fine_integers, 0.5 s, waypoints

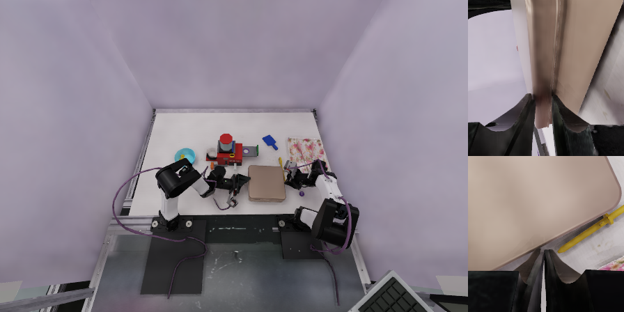R 204 -269 60, 37 64 -68, 86 -50 1, 0. L 210 -64 59, -3 -96 -29, -2 30 -96, 19. Camera -164 14 945, 51 -1 -86, 0 -100 1
20372,-26856,6004,-22178,-12795,-9815,0,21048,-6435,5893,-3,-24993,18436,1925

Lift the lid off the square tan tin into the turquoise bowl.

20432,-26759,6104,-22057,-12668,-9774,22,21140,-6507,6346,-90,-25043,18501,3424
